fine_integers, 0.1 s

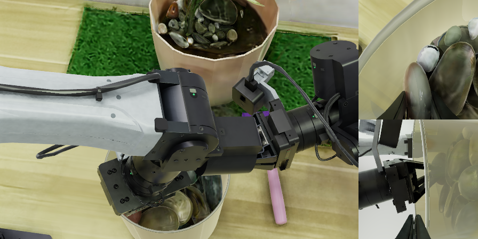R 139 -23 156, -44 90 -8, 4 -7 -100, 3. L 85 94 108, 1 29 -96, 57 -79 -23, 22. Camera -125 1 740, 47 6 -88, 13 -99 0
13880,-2332,15640,-16210,-3806,3386,302,8489,9402,10810,-27292,-8560,-1334,2197

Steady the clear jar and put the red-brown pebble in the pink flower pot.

14062,-2291,14944,-16484,-3576,3351,392,8406,9492,11189,-27176,-8536,-1272,1493
